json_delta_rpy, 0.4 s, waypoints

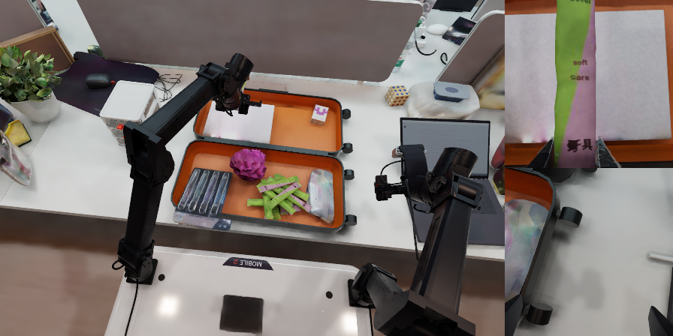R 252 -353 187, 56 10 -83, 17 -99 0, 88. L 493 102 164, 48 -3 -88, -6 -100 0, 23. Camera -139 -3 842, 52 4 -85, 10 -99 2

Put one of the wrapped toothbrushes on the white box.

{"right": {"position": {"x": -0.3, "y": 0.3, "z": -0.3}}, "left": {"position": {"x": 11.6, "y": -0.4, "z": -59.0}, "rotation": {"roll": 0.1, "pitch": -0.2, "yaw": -0.1}, "grip": 0.00}}
